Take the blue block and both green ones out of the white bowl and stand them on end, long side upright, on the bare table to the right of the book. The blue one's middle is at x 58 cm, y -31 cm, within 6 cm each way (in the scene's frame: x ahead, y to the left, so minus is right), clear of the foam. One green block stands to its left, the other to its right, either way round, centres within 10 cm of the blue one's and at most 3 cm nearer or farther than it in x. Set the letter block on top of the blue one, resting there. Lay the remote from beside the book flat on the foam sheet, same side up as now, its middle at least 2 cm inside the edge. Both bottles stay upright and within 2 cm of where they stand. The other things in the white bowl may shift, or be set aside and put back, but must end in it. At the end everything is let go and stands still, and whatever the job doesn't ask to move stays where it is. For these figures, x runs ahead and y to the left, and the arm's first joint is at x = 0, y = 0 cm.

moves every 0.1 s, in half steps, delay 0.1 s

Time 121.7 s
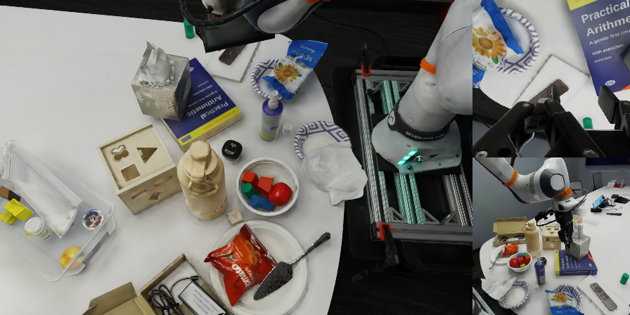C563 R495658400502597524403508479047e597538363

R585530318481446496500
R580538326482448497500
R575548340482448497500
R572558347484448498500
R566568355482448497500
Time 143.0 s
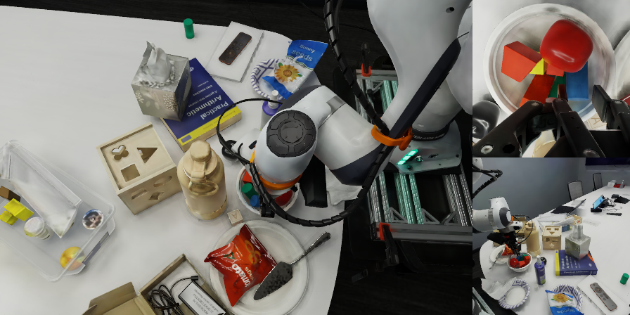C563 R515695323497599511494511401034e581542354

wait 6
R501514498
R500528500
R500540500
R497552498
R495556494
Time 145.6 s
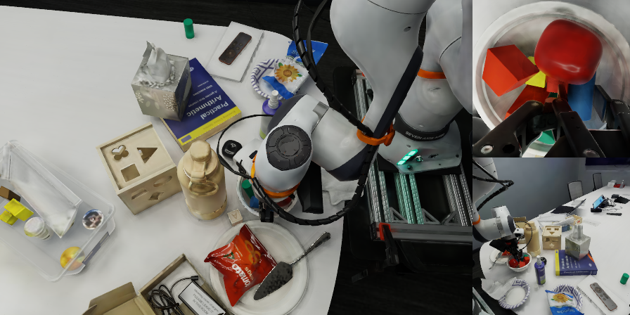C563 R515706323497599511493511401034e569546354

R500498497
R501496498
R502496501
R502496501
R500496503
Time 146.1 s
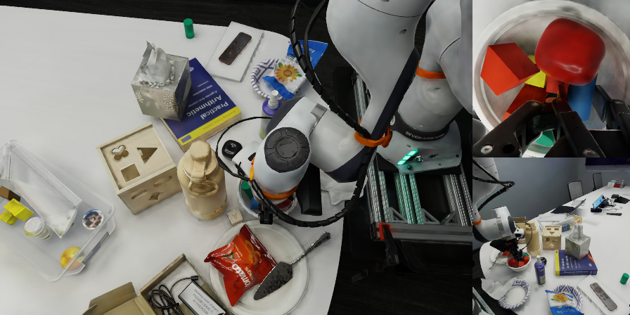C563 R514706322497599511493511401034e567547354

R500496503
R500496503
R500496503
R500496503
R500496503
R500496503
R500496503
R500496503
R502496504
R503498502
R505500503
R505500503
R505500503
R503500502
hold
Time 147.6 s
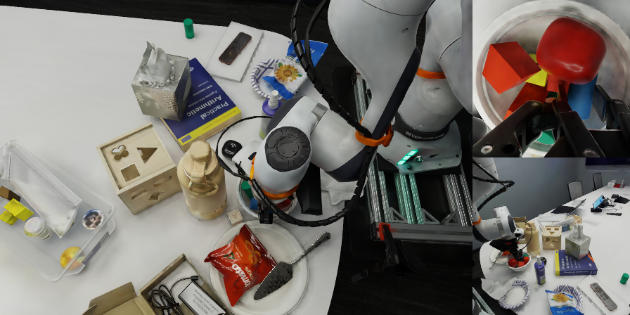C563 R515706323496599511493511401034e569546354

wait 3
R502474501
R502448501
R499424504502504501500
R499410509502508504500
R486422537499530509530
R478440563492550511530
R477468570486556502527
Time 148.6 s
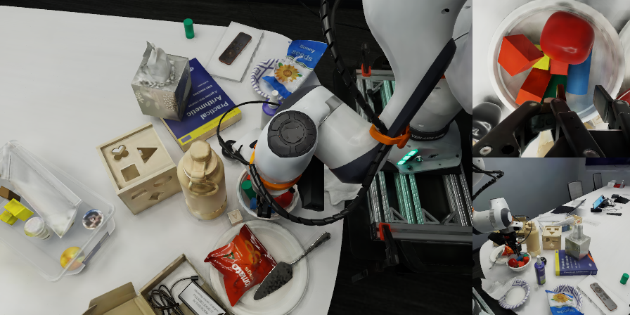C563 R512693325494599510481509402046e580542354

R478490565480556493518
R482510539480540491510
R486524520484524491500
R490524503489512495500
R492522494492506497500
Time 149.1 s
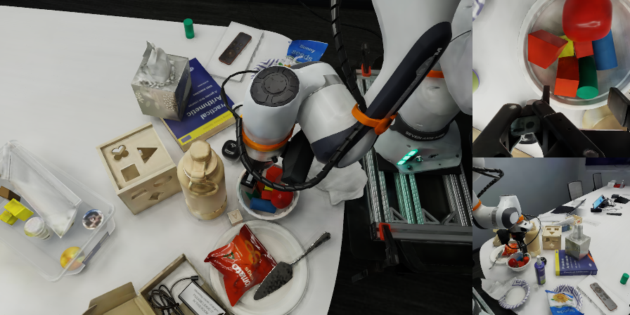C563 R510692335498600504457503410064e584540356

R490518490492502497500
R490514490494500498500
R489512492494500498500
R489512492
R489510492
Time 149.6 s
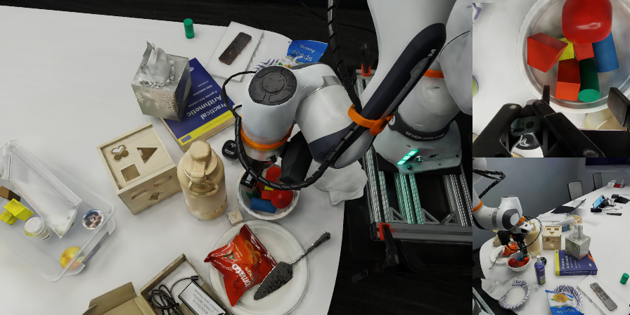C563 R511693334499600502456501410064e583541356

R490508493
R491504496
R493502495
hold
hold
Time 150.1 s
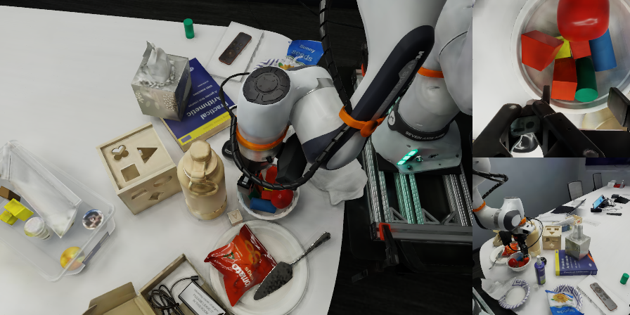C563 R509695334499600500456500410064e580541357

hold
R504498501
R503498502
R503498502
R503498502
R503498502
R503498502
R503498502
R503498502
R503498502
R503498502
R503498502
R503498502
R503498502
R502496501
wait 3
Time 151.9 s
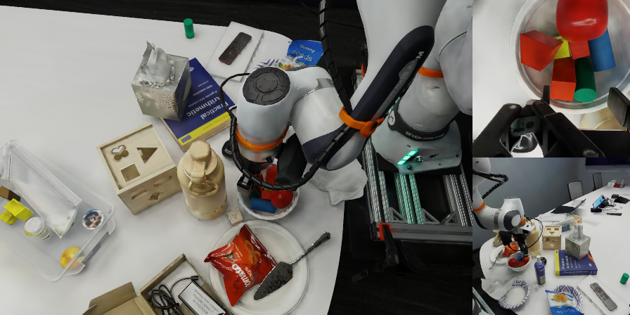C563 R509694333499600500456500410064e580541357

hold
hold
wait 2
R500504500495502494500
R500506500489504487500
R498508503483504478500
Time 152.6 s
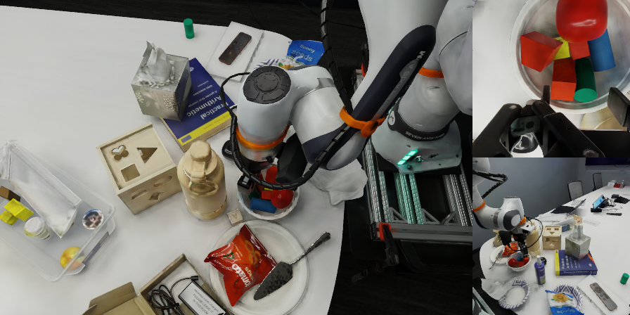C563 R510694333500600499455500411064e581541357

R489510505478504472500
R483510500481502479500
R480512493488500486500
R485516490493498493500
R489516487495498494500
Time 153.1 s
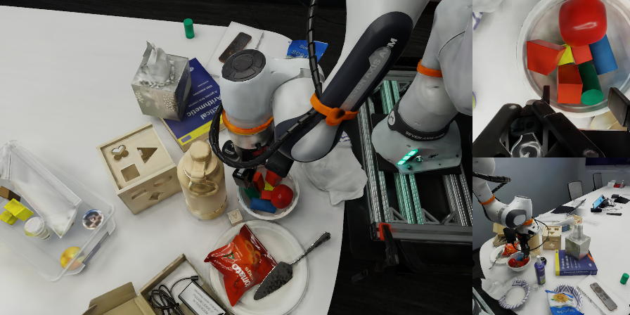C563 R510694335511599491451497413064e579542358

R491514489495498497500
R487512491495498497500
R489524492497496498500
R491536491
R496540492
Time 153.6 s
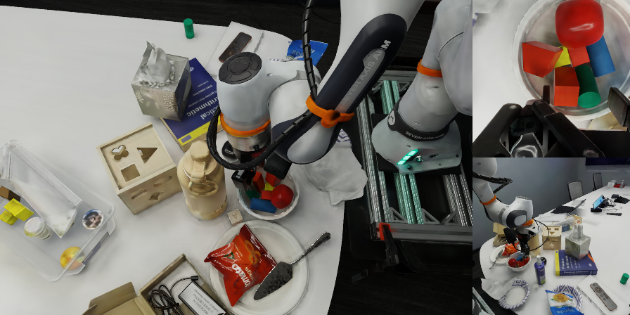C563 R510695334512599490452497412064e577542358

R495540494
R492534497
R490528497
R490520497
R488514499
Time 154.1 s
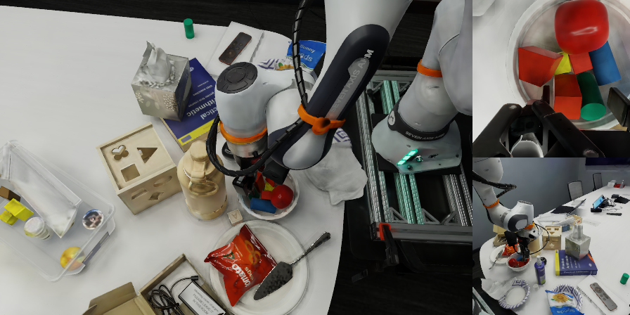C563 R511700333514598489452497413064e572544359

R490510500500498503494
R492508501500498503494
R492508501502498504495
R492506501
R493506503
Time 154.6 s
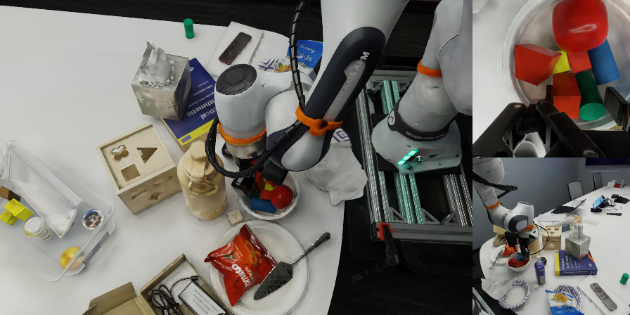C563 R510701333513598489452496412058e570545359

R496504502
R499502502
hold
hold
hold
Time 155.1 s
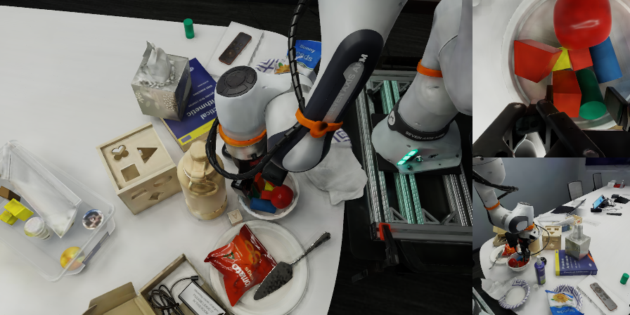C563 R510702333513599489453497412058e569546359

R500502500
R500506500
R500510500
R500514500
R501512498
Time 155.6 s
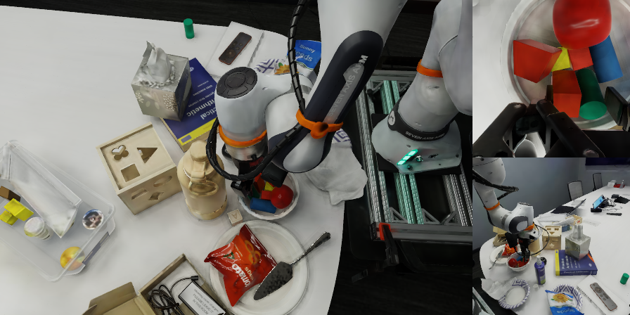C563 R510703333513599490452497412058e569546359

R501508498
hold
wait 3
R500502500
R500504500
R500504500498500499460
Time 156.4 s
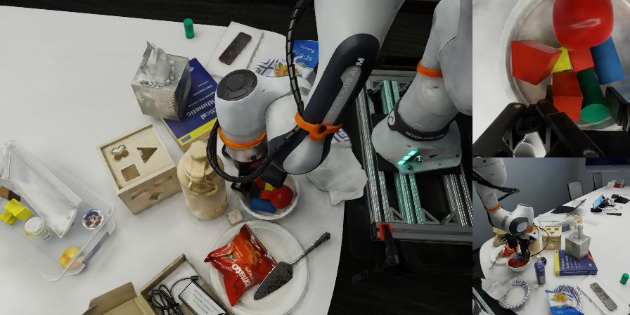C563 R510704333513599490452497412058e568546359

R500504500498500499460
R500502500499500502460
R502502501500500500460
R502502501500500500460
R502502501498500499460
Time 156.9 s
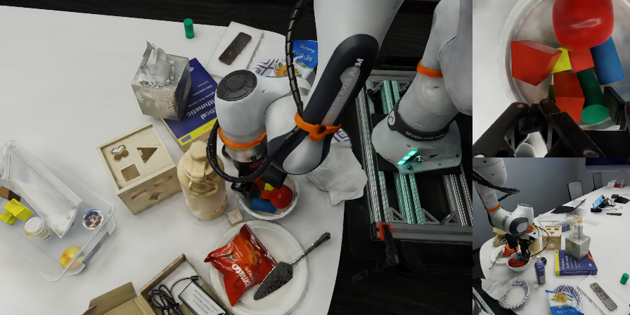C563 R510704333513599490452497412054e568546359

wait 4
R502480501
R502460501
R504432501
R507408500
R518376498
R528354498
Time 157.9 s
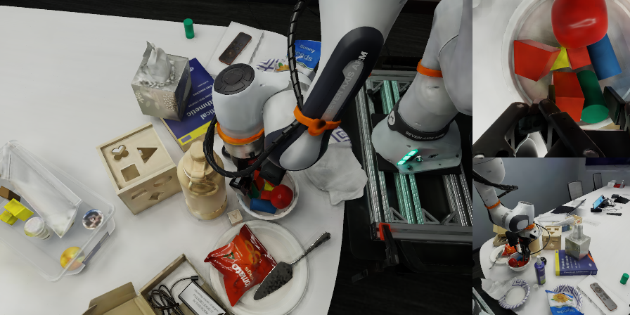C563 R509699333514598489451497413054e572545358

R528380498
R528414502
R528452505
R528476505
R525486503
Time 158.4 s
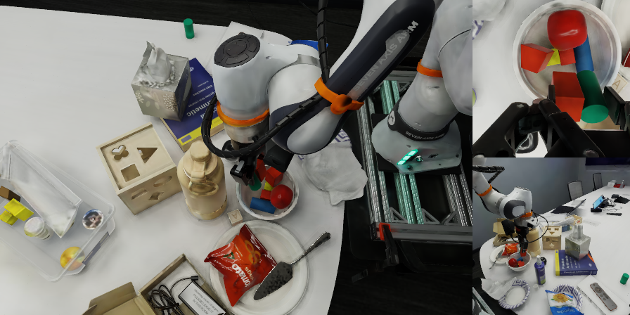C563 R510684332513599489452496412054e587540357

R520486502
R516484502
R510484503
R506488502
R502494501
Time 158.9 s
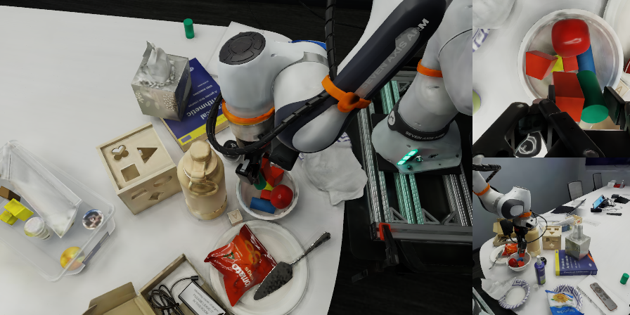C563 R513683332513598489452496412054e590539357

hold
R497504500
R497506500
R498506499
R497504498
R497504498
R497504498
R497504498
R497504498
R497504498
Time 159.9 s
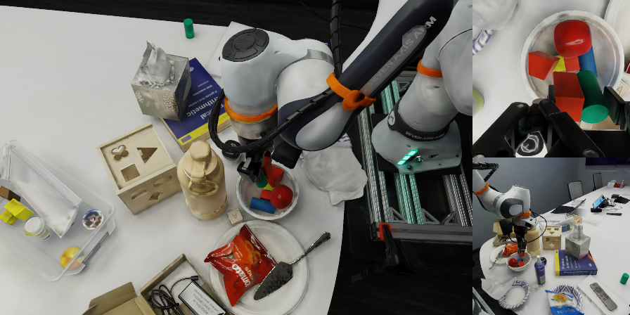C563 R513682333513599489452497412054e591539356

R495502497
R494500498
R494500498
R494498498
R496500499
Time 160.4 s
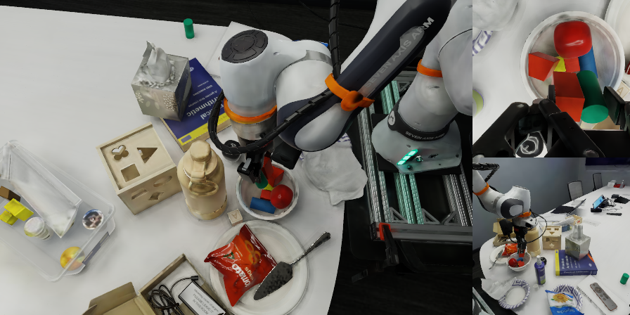C563 R513683333514598489452497412054e591539356

hold
hold
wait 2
R491494530498488506490
R482488560497476510490
R468480610494458518490
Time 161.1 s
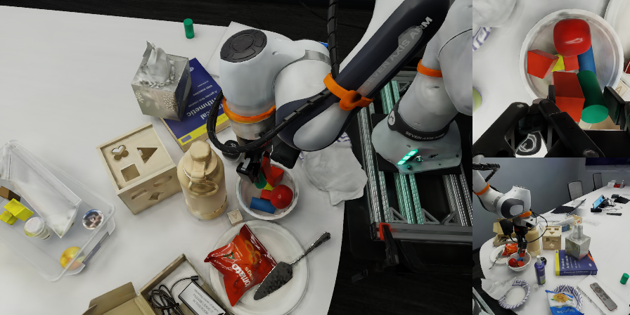C563 R512682334512599488457495410054e591539357

R461470651494444523490
R458464676493434527490
R460460685495428528490
R455458681494426530490
R449460675494424530490
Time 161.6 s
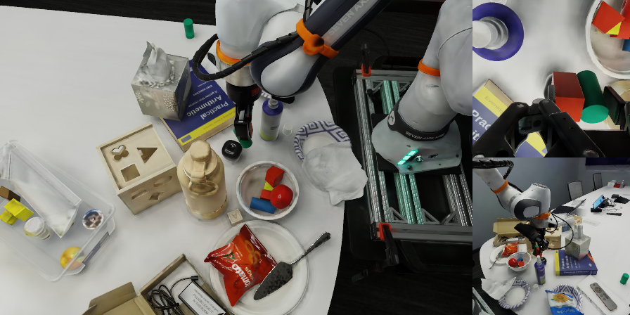C563 R503679361503599485491485402054e591539362

R438464670494430525490
R432470665495436521490
R420480657495448514490
R412488656494456508490
R401496653495462507490
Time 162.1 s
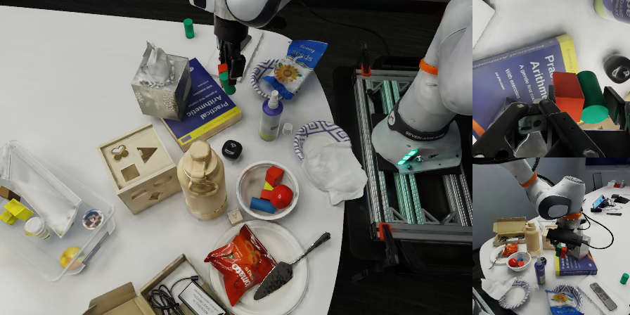C563 R491672398493598483535486407054e584541370

R391502653495464504490
R387504653495466504490
R381506654495466504490
R375512652495462507490
R372518649495458507490
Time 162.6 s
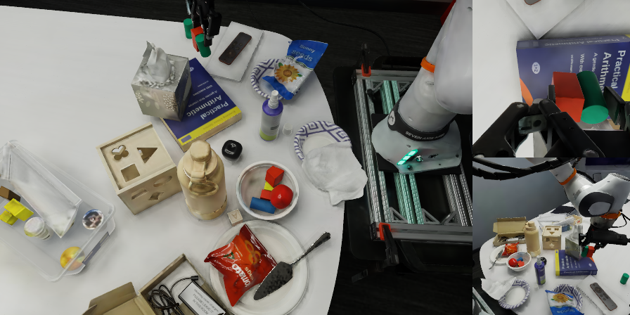C563 R473671427492598480555488417054e567550382

R379532618496440509490
R387544589496422512490
R407560542495408514490
R424568507497402515490
R445566491498404513490
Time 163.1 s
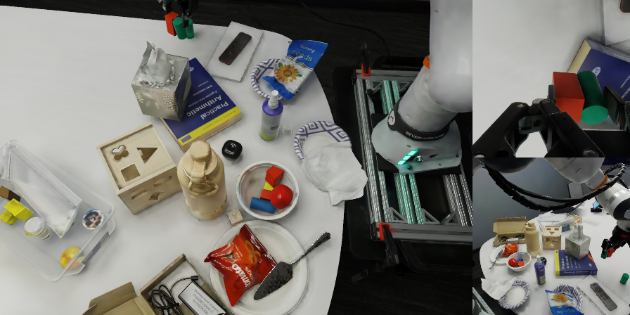C563 R455679442493597475587494451054e551566395

R462560485499410512490
R472566488500436507490
R480574491500462503490
R488582496500480500490
R490588503503490500490
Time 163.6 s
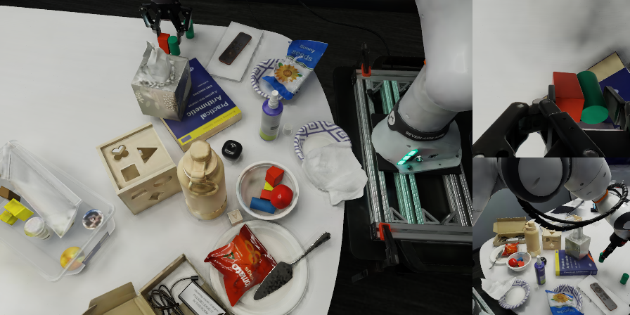C563 R450692438497596472599499486054e545576400

R493572507504494501490
R493556510504496501490
R494536508
R493524507
R493510507
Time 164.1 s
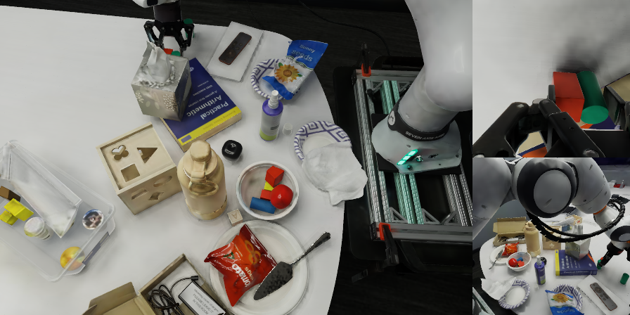C563 R450705438497596471599499489054e542583402

R493504507
R494500505
R497500505
R497500505
R497500505
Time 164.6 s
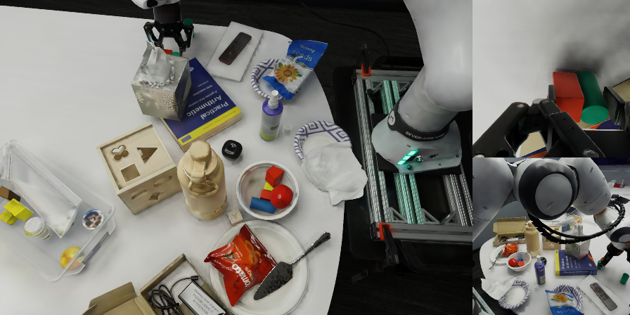C563 R450706438497596472599500489054e542584402

R498500503
hold
hold
hold
hold
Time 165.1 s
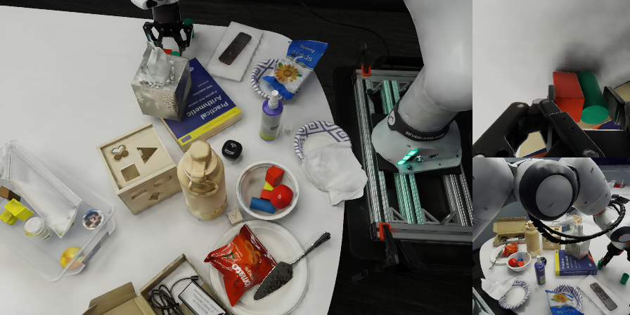C563 R449706439498596473600500491054e542585402

hold
hold
R500502500
R500504500
R500504500501500498518
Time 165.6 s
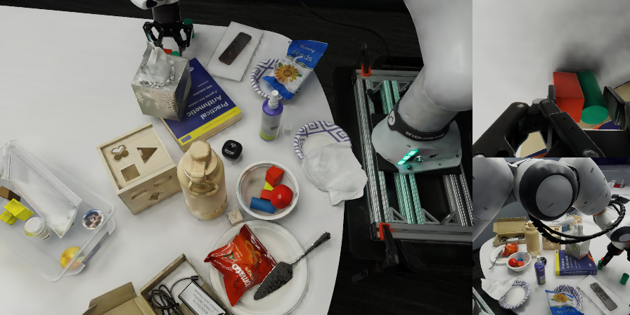C563 R449706439498596473599500490054e542585402

R500504500501500498518
R500504500500500500518
R500504500500500500512
R503468502
R504434505
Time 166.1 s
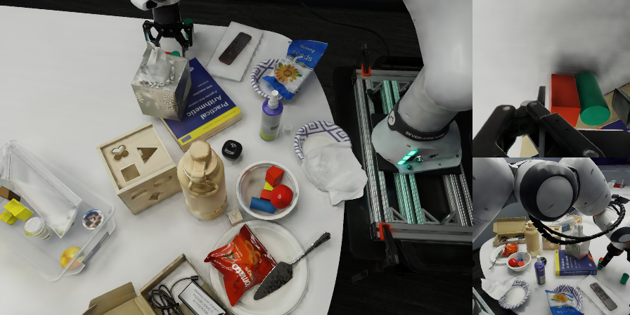C563 R449706439498596473599499489072e542583402

R539414476499516494500
R578402442496532488500
R621408402494548481462
R653416371493558478462
R665426350493564478464
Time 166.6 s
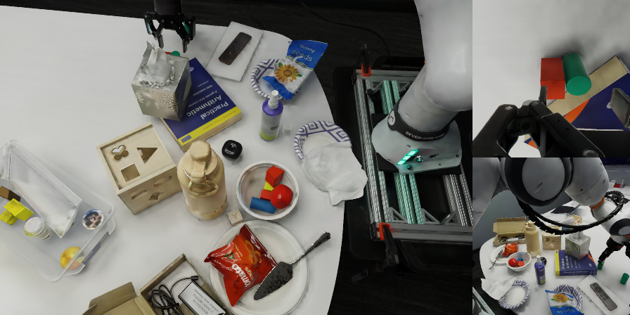C563 R454696435498596474596495474065e546575399

R672432340495568479474
R670440334495568479483
R664446332497570480493
R652454328497568483500
R641460326499566484500
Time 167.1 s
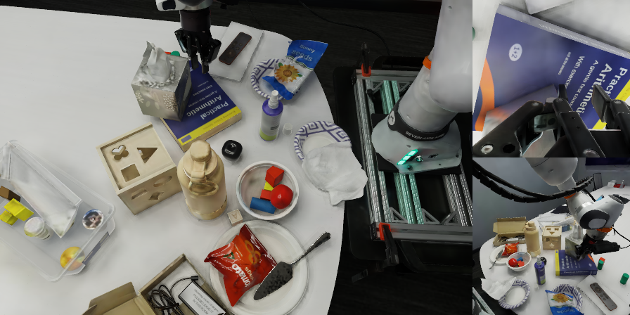C563 R478687406501596471574479436033e563553383

R627470321498564486500
R615476317498564486500
R605484317498566486500
R600488321498566486500
R593494331498568486500
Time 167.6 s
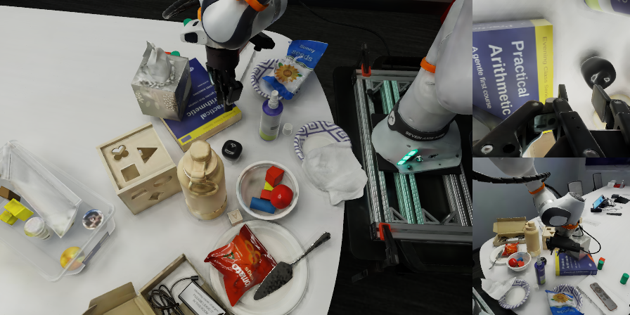C563 R494685372501595469542471414033e577543369

R588498342496568488500
R583504353496572488500
R579508358496576488500
R569522372495574487500
R562532385495572487500
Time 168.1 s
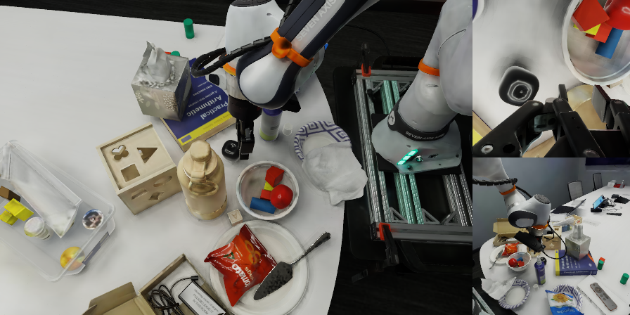C563 R504688341496594467500466406033e583540360

R547550416497552490500
R533566440500532493500
R520570468501516496500
R512568484501510496500
R503548495500506497500
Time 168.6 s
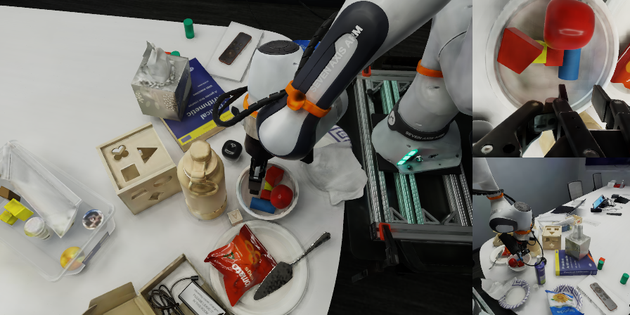C563 R510695327493594467480466408033e580542356

R500530500
R500514503
R504506505
R505502506
R507500507
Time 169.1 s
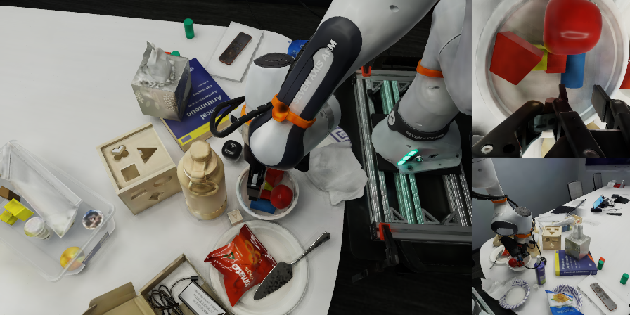C563 R509700326494594467478466409033e573544356

R507500507
R507500507
R508500506
R508500506
R507500505
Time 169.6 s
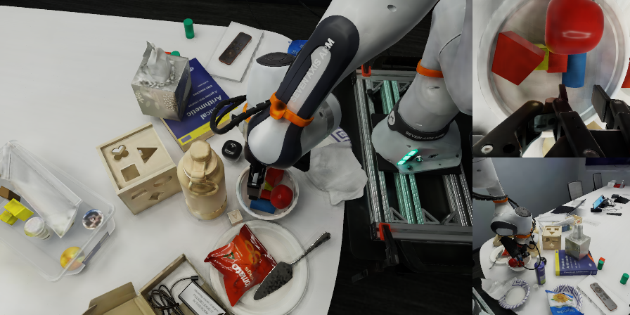C563 R510700326493594467477466409033e573544356

R505498503
hold
hold
R500496500
R500496500
R500496500
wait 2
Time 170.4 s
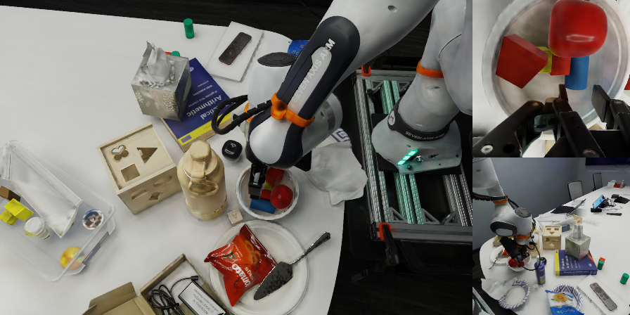C563 R510700327493594467477466409033e573544356

hold
hold
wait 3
R497510493
R496520488
R496528485
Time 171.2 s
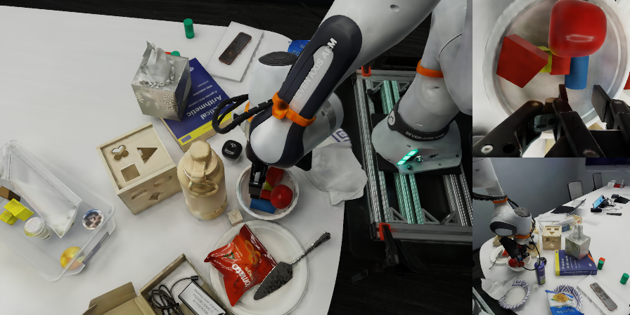C563 R510700327493594467477466409033e573544356

R494536484
R492542484
R487544484
R483536486
R484528488
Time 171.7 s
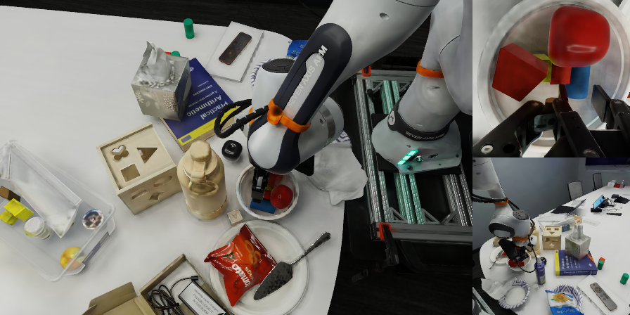C563 R512704325493594467478466409033e570545355

R485522490
R487518491
R493518490
R496520488
R499522487
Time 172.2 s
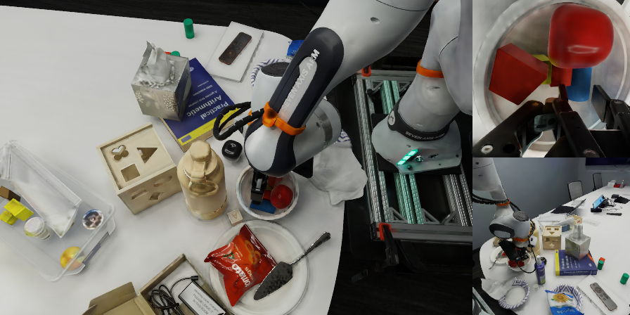C563 R511704325493594467478466409033e569546355

R502524487
R505530486
R505536486
R504542488
R504548488
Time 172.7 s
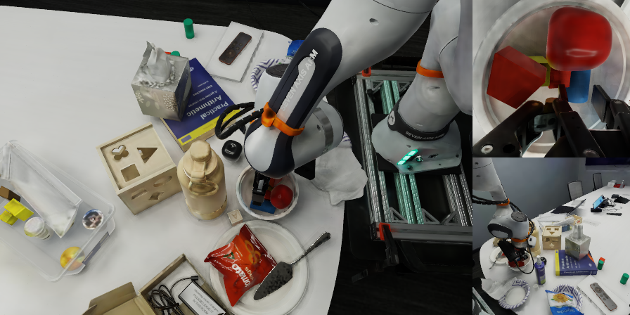C563 R512705325491594467478466409033e569546355

R504548488
R504546488499498494500
R504546488499498492500
R504546488499500492500
R504546488499500492500
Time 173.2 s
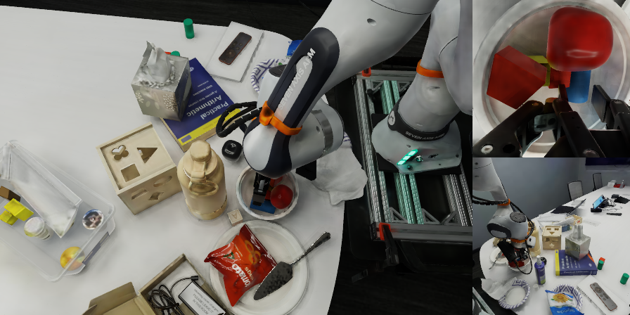C563 R512705325489594468479466408033e569546355

R504546488499500492500
R504546488499500492500
R504546488499498492500
R504546488499498492500
R504546488499498492500
R498520496499500492500
R493492503499500492500
R488492506499500492500
R486492510497500493500
R491494509496500495500
R497498505
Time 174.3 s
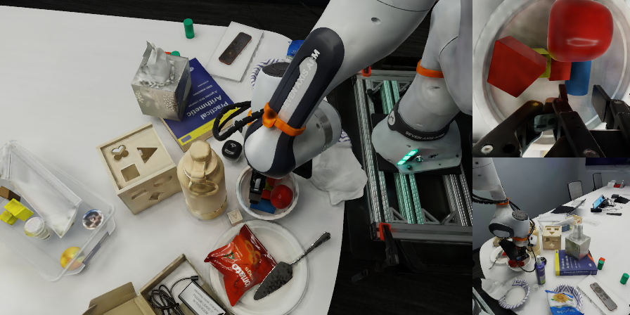C563 R510704326491594468478467408033e569546355

hold
hold
R500504497
R500510497
R499516494
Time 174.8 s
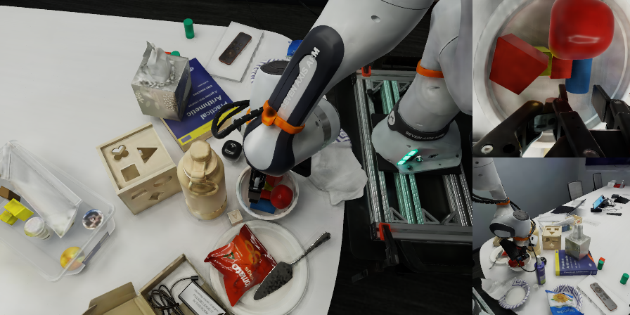C563 R510704326491594468478466408033e569546355

R499522494
R499522494
R499520494
R495516494
R493514495
R492514494
